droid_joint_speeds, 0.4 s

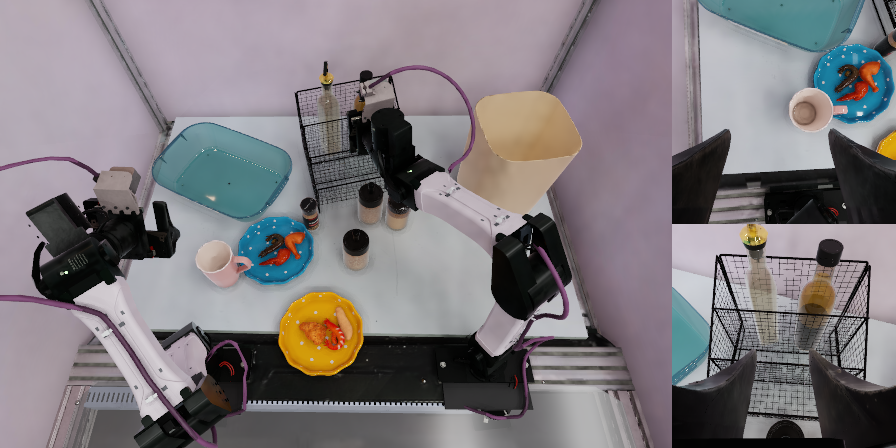R joints 35 96 76 9 18 2, 455 -48 284, 94 29 -16, 29 -96 1, 46. L joints 38 47 72 -70 33 28, 186 354 290, 81 -7 -58, -8 -100 1, 86. Camera -198 -23 943, 52 4 -86, 1 -100 -4

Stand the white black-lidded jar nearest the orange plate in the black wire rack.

[0.27, -0.32, -0.38, -0.07, 0.19, 0.12, 0.48, 0.00, 0.00, 0.00, 0.00, 0.00, 0.00, 0.00]
